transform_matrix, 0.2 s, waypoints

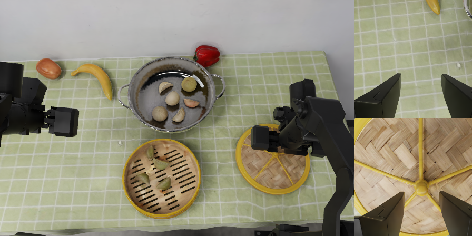R 257 -336 77, 0 0 -100, -15 -99 0, 33. L 305 255 216, 43 -6 -90, -13 -99 0, 39. Camera 26 -47 806, 42 0 -91, -2 -100 -1
right matrix: 0.989 -0.150 -0.002 0.257 -0.150 -0.989 -0.001 -0.336 -0.002 0.001 -1.000 0.077; gripper: 0.033
left matrix: 0.892 -0.134 0.431 0.305 -0.120 -0.991 -0.059 0.255 0.435 0.001 -0.900 0.216; gripper: 0.039

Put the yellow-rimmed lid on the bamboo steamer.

right matrix: 0.988 -0.153 -0.002 0.257 -0.153 -0.988 -0.001 -0.336 -0.001 0.001 -1.000 0.057
left gripper: 0.040
